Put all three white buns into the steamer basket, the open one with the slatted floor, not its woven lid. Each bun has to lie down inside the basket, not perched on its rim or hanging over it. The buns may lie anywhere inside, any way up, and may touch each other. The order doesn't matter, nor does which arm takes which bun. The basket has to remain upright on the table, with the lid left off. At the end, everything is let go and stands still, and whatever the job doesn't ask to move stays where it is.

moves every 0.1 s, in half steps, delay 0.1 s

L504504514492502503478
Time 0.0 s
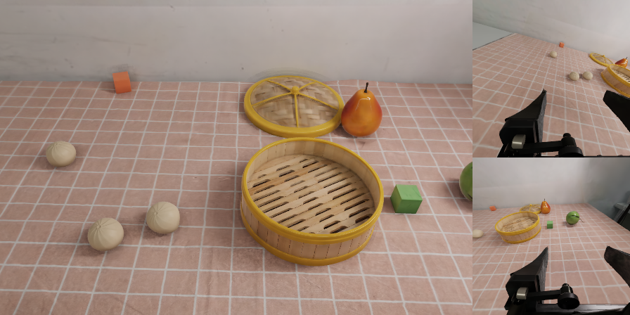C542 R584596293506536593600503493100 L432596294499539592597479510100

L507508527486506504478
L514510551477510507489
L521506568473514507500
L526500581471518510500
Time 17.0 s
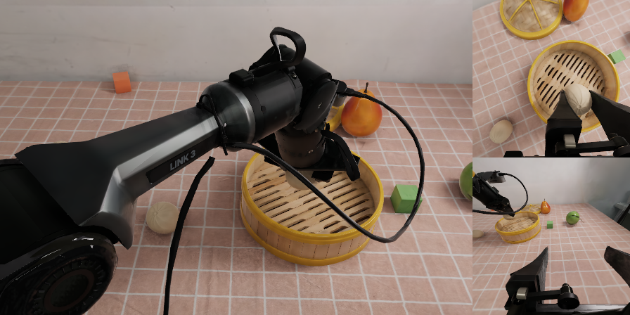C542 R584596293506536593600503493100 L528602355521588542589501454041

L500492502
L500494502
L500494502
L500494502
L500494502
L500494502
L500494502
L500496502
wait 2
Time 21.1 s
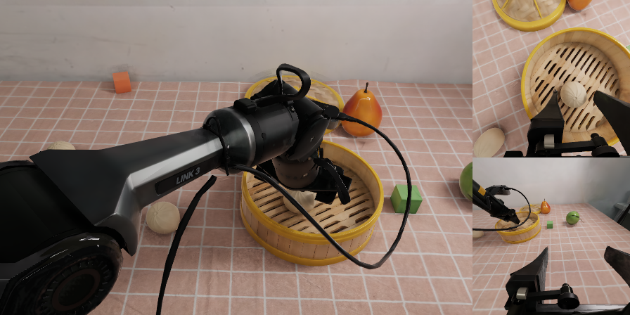C542 R584596293506536593600503493100 L526607355520588542590501456064

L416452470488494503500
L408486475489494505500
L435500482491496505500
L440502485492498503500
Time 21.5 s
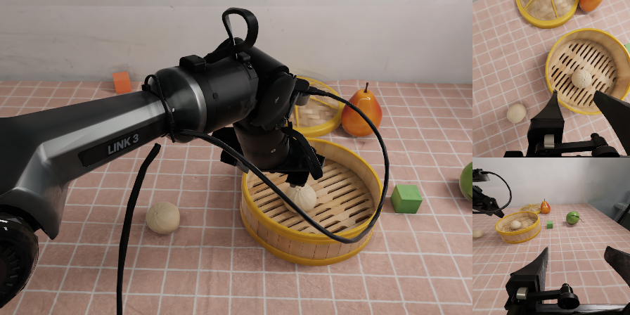C542 R584596293506536593600503493100 L512601352515591539592502460064

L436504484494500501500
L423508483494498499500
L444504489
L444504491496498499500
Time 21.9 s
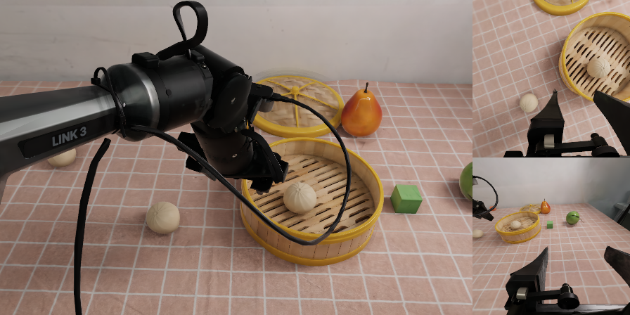C542 R584596293506536593600503493100 L502603350514592536592501461064

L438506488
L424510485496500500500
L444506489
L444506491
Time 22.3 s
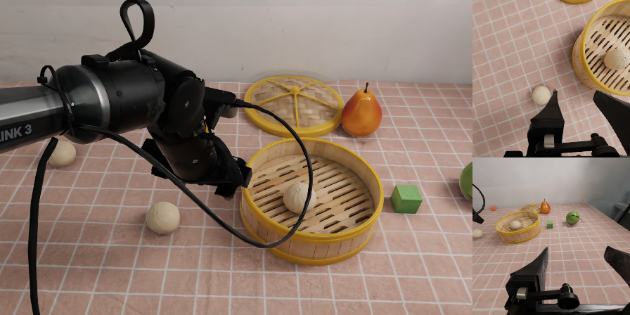C542 R584596293506536593600503493100 L489605349512593535593502463064

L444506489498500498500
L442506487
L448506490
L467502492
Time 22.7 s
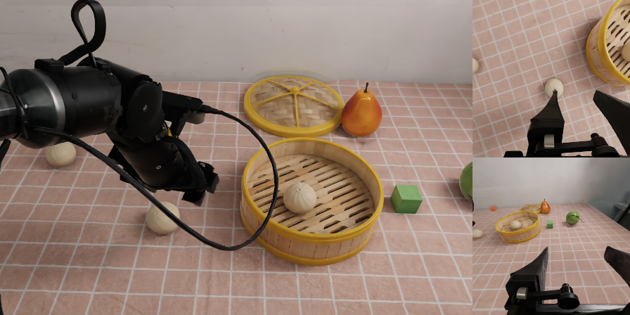C542 R584596293506536593600503493100 L479607348512593534593501464064

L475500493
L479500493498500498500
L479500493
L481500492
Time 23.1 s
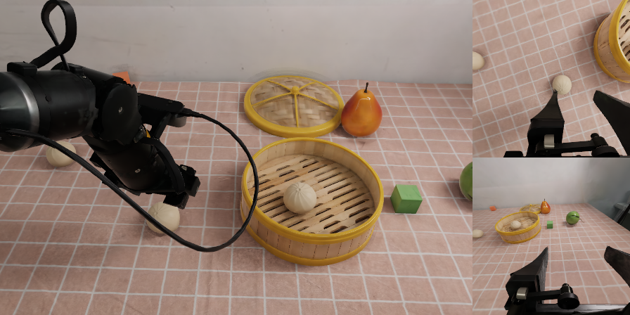C542 R584596293506536593600503493100 L475607347512593534593501464064

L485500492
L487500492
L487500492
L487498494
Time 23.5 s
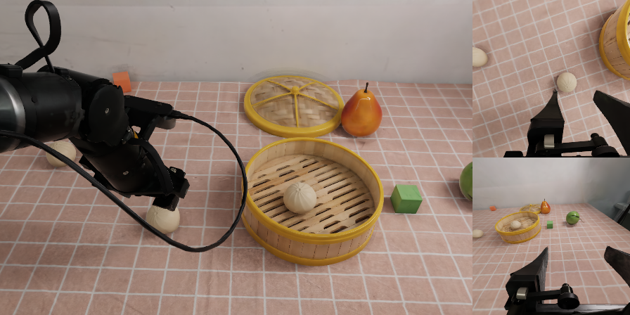C542 R584596293506536593600503493100 L472608347512594533593501464064

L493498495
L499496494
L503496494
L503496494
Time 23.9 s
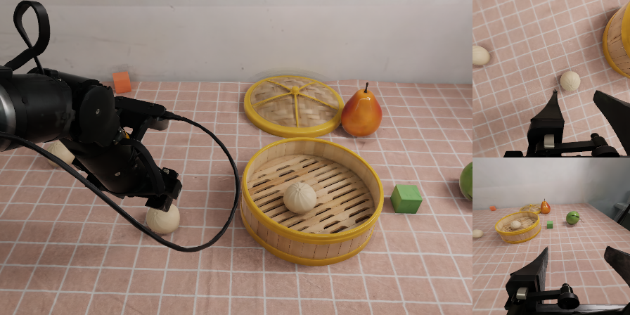C542 R584596293506536593600503493100 L470608347512594533593501464064

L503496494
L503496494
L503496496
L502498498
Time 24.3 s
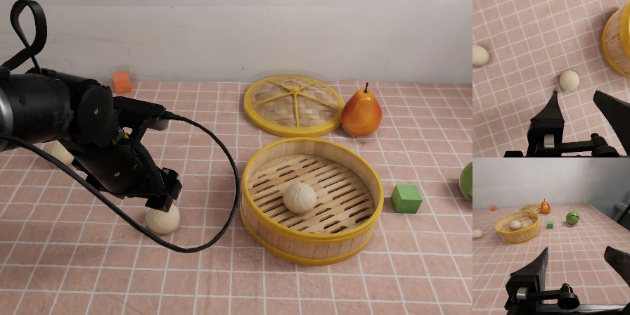C542 R584596293506536593600503493100 L471608346513593533593500464064

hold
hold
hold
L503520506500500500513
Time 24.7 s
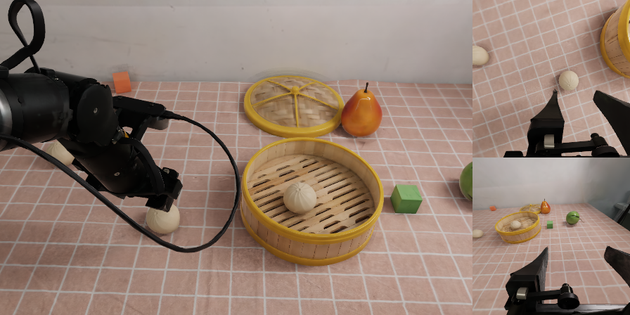C542 R584596293506536593600503493100 L471608346513593533593500464064

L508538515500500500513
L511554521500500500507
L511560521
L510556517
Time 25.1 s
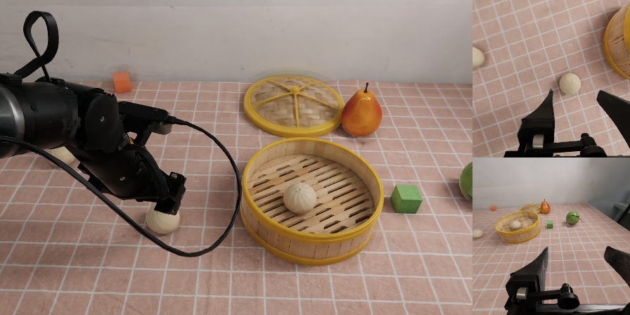C542 R584596293506536593600503493100 L472613349513593534593500464077

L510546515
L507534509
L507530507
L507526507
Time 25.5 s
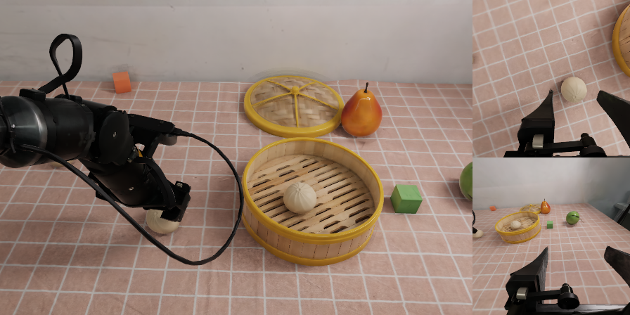C542 R584596293506536593600503493100 L472618351513593534593500464077

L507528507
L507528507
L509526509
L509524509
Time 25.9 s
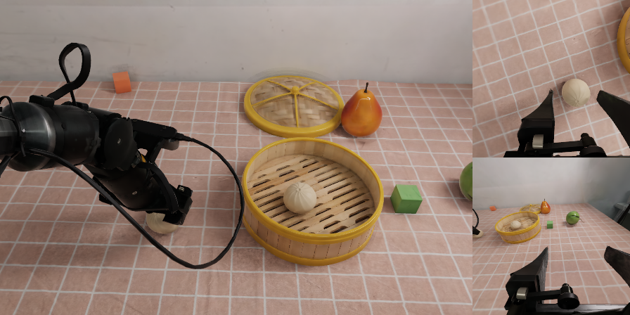C542 R584596293506536593600503493100 L473621351513593534593500464077

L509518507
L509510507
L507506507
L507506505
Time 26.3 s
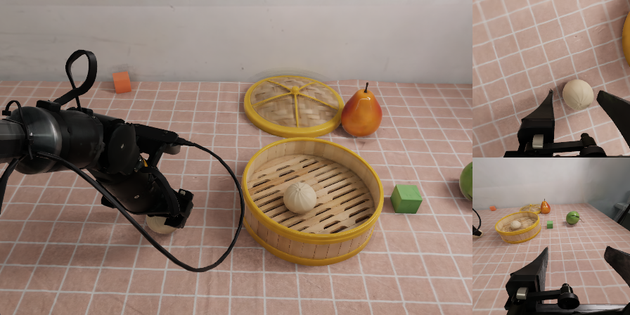C542 R584596293506536593600503493100 L473623352513593533593500464077

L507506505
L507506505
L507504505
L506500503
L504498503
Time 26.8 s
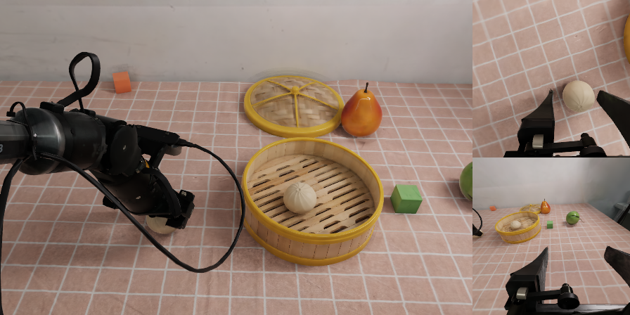C542 R584596293506536593600503493100 L473624352513594533593500464077

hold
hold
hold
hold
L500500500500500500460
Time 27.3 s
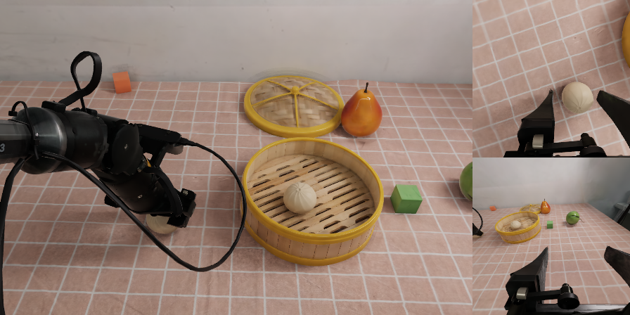C542 R584596293506536593600503493100 L474623352513593533593500464077

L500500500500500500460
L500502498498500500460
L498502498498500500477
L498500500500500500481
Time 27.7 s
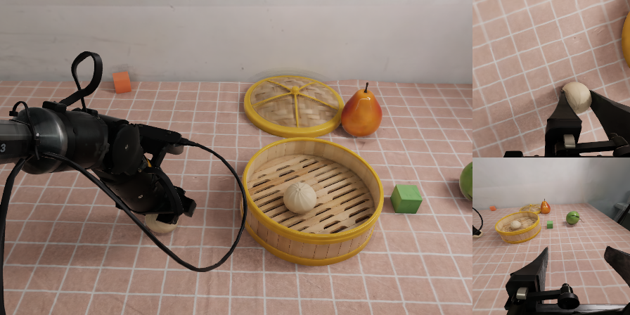C542 R584596293506536593600503493100 L474623352513593533593500464041

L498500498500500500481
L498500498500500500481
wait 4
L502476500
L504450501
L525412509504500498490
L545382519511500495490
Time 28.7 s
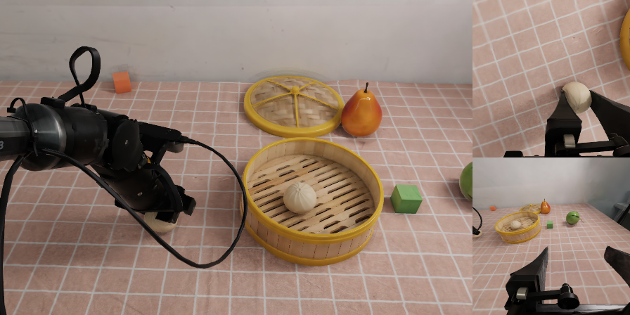C542 R584596293506536593600503493100 L474621352513594532593500464041

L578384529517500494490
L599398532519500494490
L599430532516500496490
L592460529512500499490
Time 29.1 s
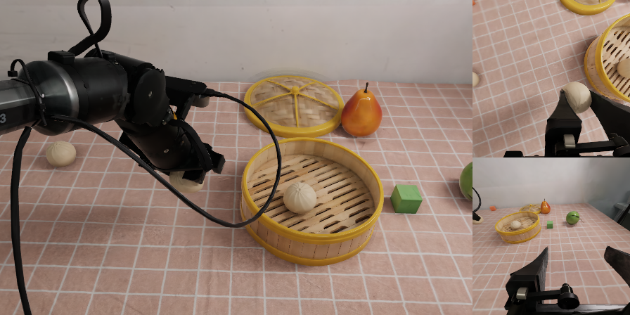C542 R584596293506536593600503493100 L489602358518589542593499463041

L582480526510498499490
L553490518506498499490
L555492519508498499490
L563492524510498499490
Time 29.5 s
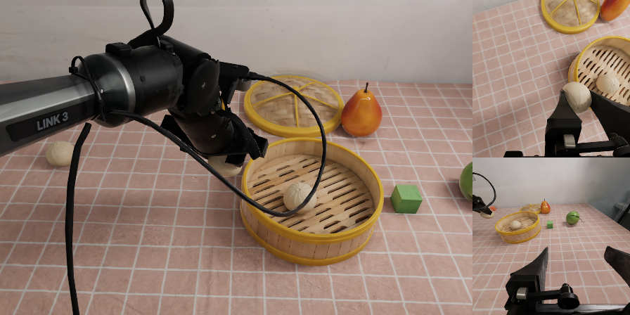C542 R584596293506536593600503493100 L500601362519587545593499463041

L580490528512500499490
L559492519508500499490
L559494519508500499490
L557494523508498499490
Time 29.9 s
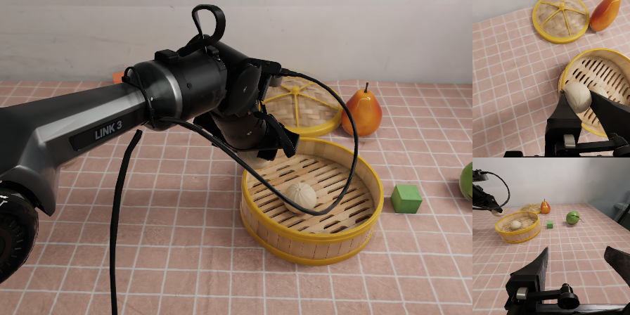C542 R584596293506536593600503493100 L511601365520585548593499463041

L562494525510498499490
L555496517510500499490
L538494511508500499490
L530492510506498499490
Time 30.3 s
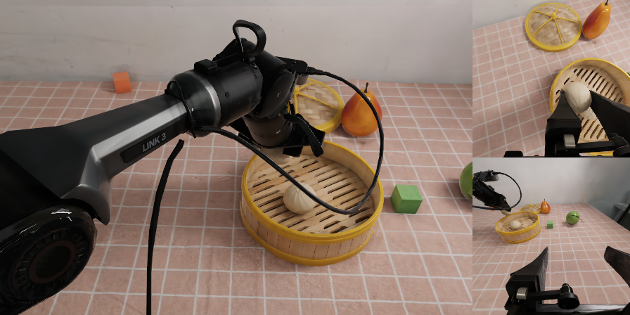C542 R584596293506536593600503493100 L520602368521583551593500463041

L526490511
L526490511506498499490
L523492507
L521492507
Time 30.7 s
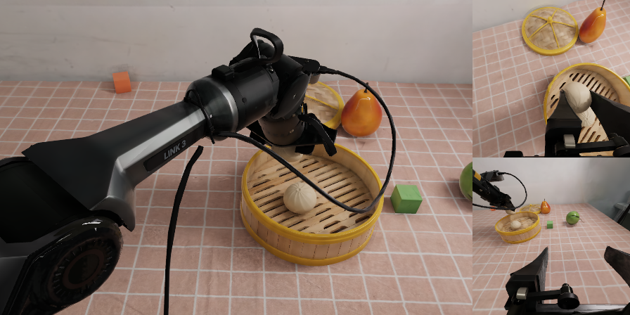C542 R584596293506536593600503493100 L524602370521582553593500463041

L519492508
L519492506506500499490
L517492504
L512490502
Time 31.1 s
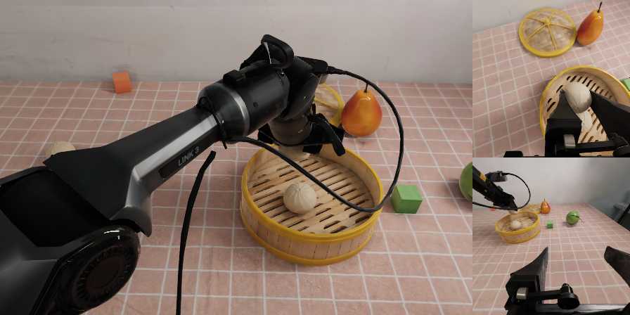C542 R584596293506536593600503493100 L527603371521582553593500463041

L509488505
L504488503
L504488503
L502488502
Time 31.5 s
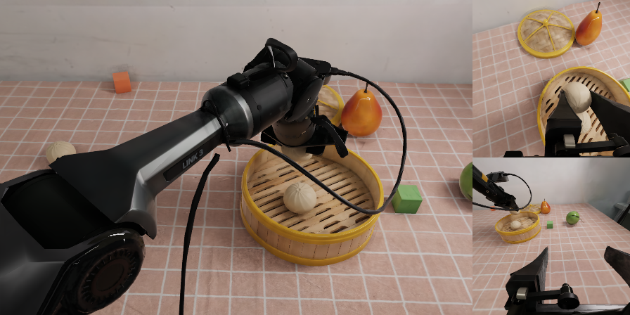C542 R584596293506536593600503493100 L527603371522582554593500463041

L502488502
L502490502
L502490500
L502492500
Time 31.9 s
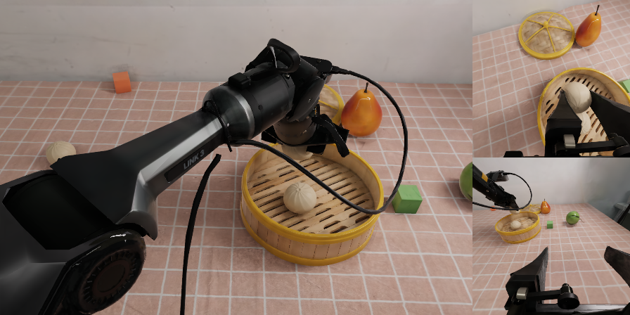C542 R584596293506536593600503493100 L528602371522581555593500463041

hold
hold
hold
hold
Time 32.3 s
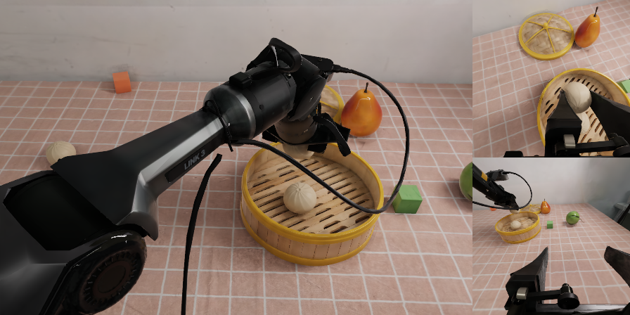C542 R584596293506536593600503493100 L528601371521581555593500463041

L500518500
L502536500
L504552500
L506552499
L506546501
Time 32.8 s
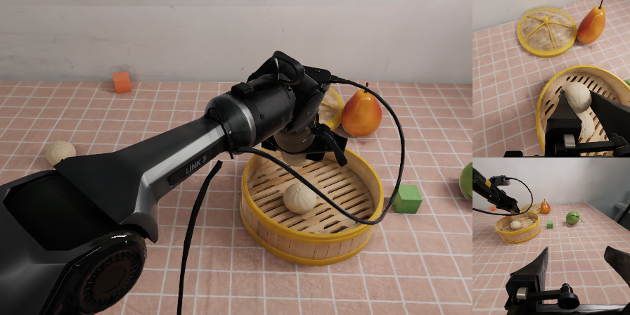C542 R584596293506536593600503493100 L528606371521581555593501464041

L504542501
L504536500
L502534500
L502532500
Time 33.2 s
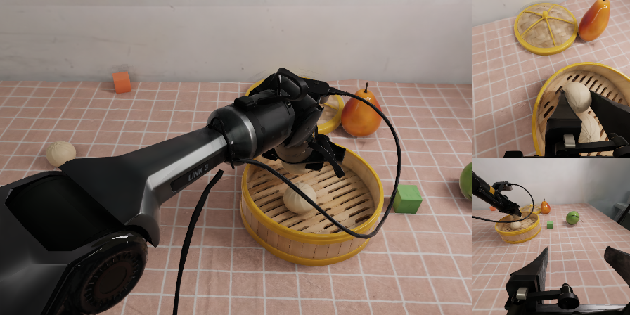C542 R584596293506536593600503493100 L528610371521580556593500464041

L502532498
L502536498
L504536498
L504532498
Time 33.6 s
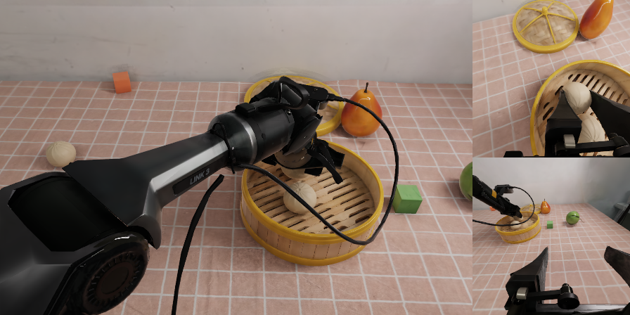C542 R584596293506536593600503493100 L528614372521580556593500464041

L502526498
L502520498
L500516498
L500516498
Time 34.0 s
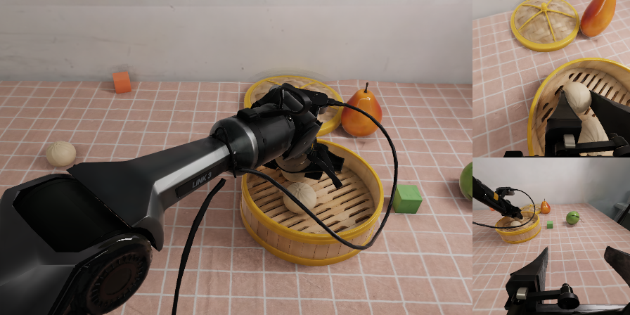C542 R584596293506536593600503493100 L529615371521580556593500464041

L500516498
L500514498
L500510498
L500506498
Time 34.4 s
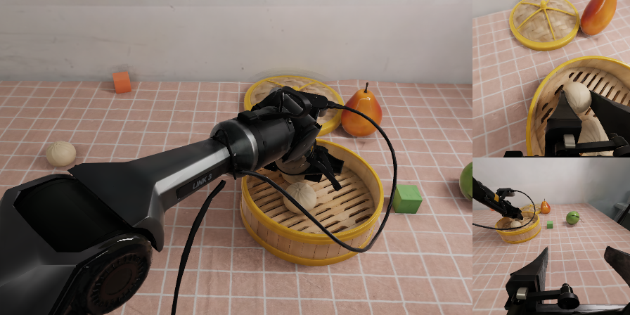C542 R584596293506536593600503493100 L529616371522580556593500463041

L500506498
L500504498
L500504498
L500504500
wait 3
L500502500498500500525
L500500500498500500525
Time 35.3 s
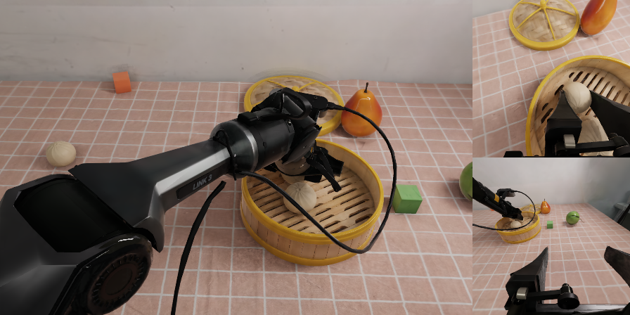C542 R584596293506536593600503493100 L529616371522580556593500463047

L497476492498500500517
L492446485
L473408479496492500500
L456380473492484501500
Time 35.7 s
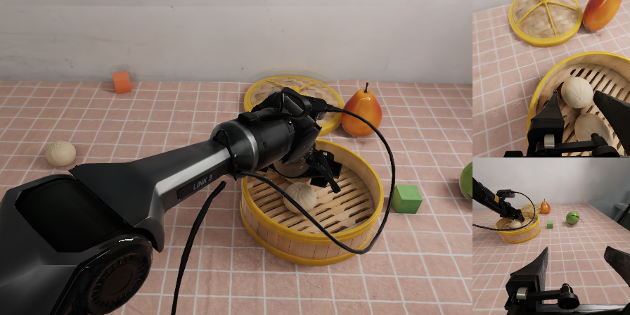C542 R584596293506536593600503493100 L527615370520582554593501464064

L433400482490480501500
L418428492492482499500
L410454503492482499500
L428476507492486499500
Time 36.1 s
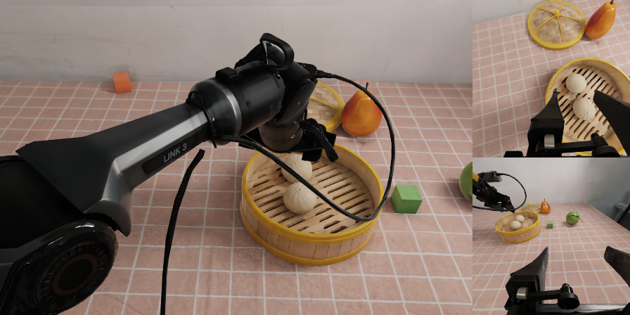C542 R584596293506536593600503493100 L519602367515584552596501471064

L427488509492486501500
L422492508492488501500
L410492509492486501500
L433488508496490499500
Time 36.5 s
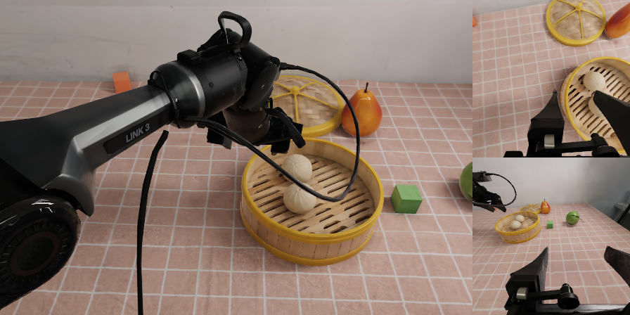C542 R584596293506536593600503493100 L506602369509587548598500480064

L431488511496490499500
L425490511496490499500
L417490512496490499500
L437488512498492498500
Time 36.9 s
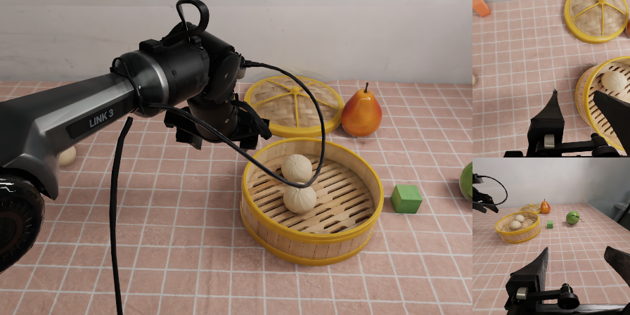C542 R584596293506536593600503493100 L494603370506589544599500486064

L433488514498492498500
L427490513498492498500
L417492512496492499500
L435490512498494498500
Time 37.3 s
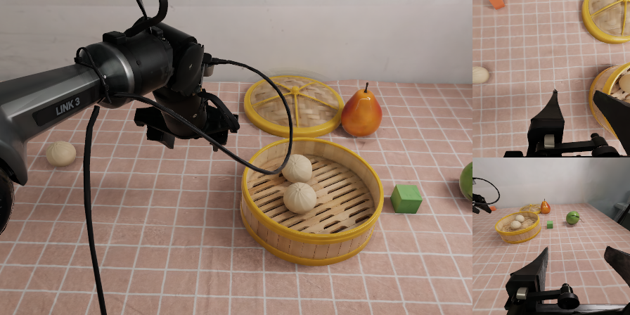C542 R584596293506536593600503493100 L483604372503591542600500491064

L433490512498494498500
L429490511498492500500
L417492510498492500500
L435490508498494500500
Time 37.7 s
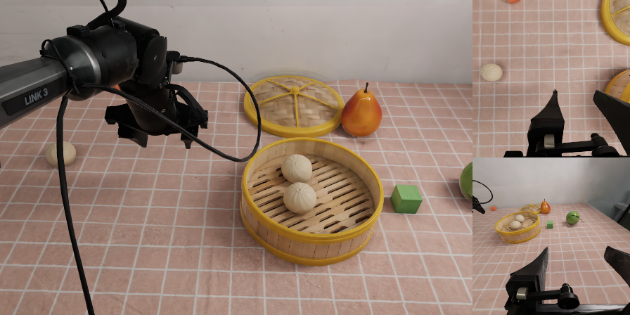C542 R584596293506536593600503493100 L472605374501592540600501495064

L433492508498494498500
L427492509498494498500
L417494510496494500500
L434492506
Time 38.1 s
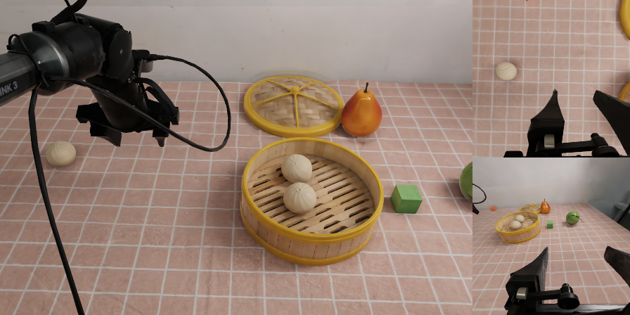C542 R584596293506536593600503493100 L460605376500592538600500499064

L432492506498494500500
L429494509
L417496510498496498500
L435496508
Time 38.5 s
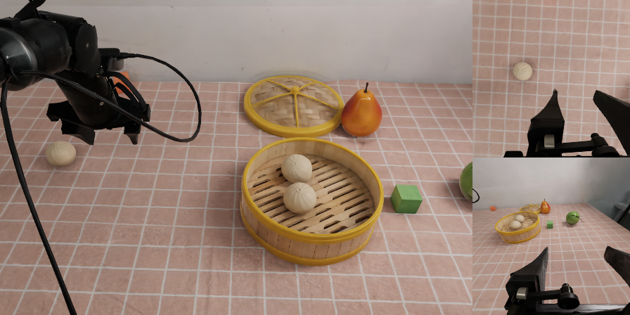C542 R584596293506536593600503493100 L451606378499593537600501501064

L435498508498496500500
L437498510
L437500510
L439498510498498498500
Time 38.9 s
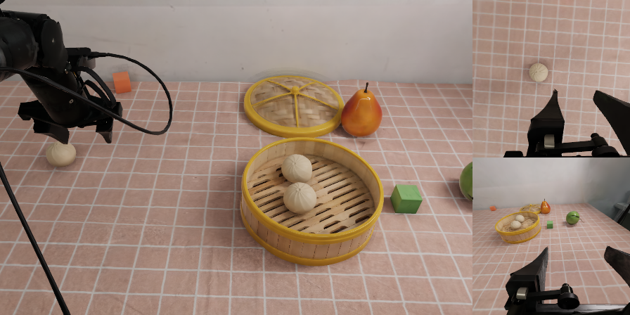C542 R584596293506536593600503493100 L439607379498593536600501503064

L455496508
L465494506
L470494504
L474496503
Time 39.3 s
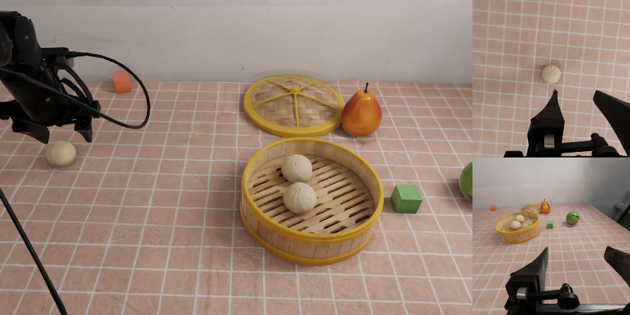C542 R584596293506536593600503493100 L432607380498594535600501504064

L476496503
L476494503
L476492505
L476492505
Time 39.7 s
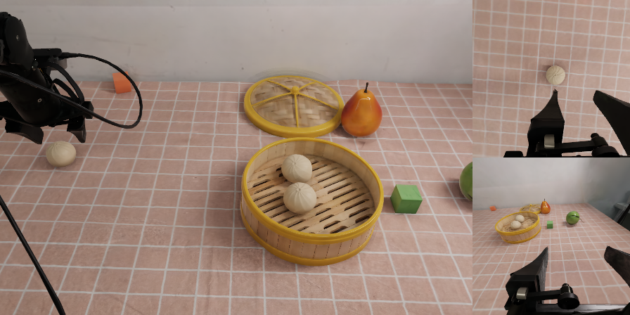C542 R584596293506536593600503493100 L429608381498594534600501504064

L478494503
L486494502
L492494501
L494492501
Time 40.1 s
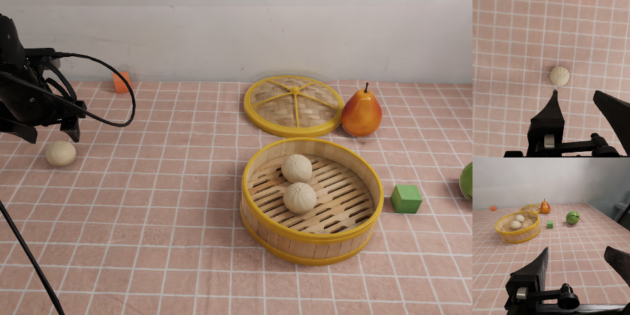C542 R584596293506536593600503493100 L427608381498594534600501504064

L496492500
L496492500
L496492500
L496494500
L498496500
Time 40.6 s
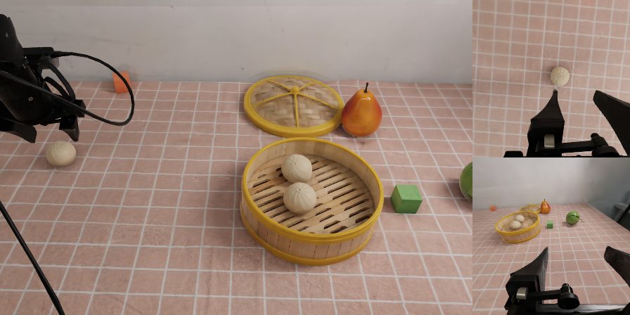C542 R584596293506536593600503493100 L427608381499594534600500504064

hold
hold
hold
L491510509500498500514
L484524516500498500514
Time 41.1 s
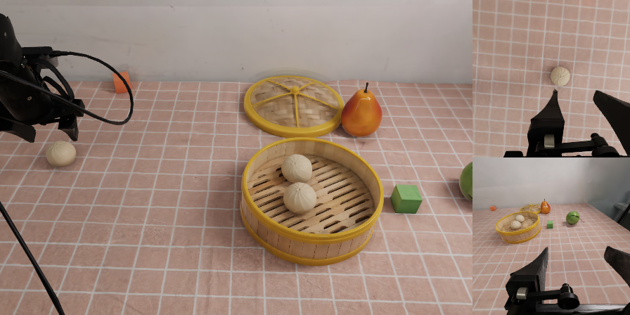C542 R584596293506536593600503493100 L426607382499594535600500504071

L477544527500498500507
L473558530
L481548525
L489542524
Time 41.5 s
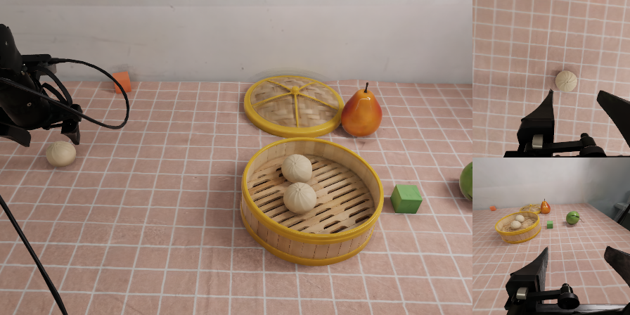C542 R584596293506536593600503493100 L423614385498594533600500505077

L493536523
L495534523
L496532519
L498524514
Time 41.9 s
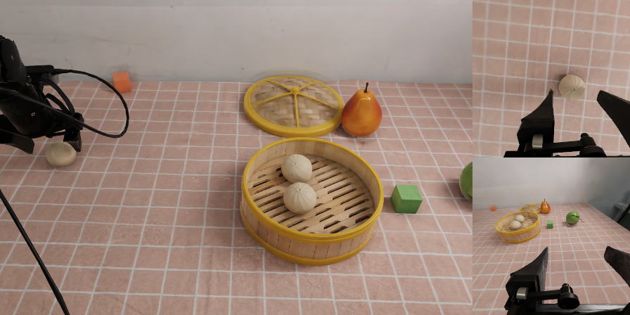C542 R584596293506536593600503493100 L422619387498594533600500505077

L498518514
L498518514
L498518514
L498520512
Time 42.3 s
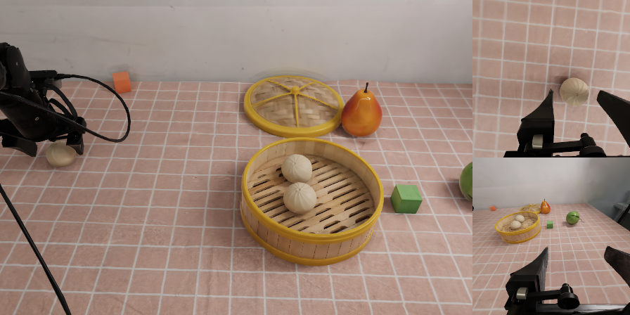C542 R584596293506536593600503493100 L422622389498594534600500505077

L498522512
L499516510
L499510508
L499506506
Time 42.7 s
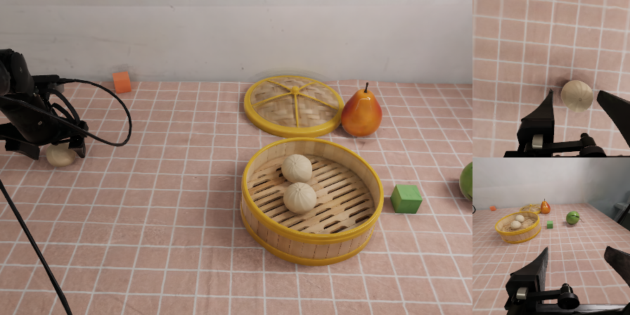C542 R584596293506536593600503493100 L422625389498594533600500505077

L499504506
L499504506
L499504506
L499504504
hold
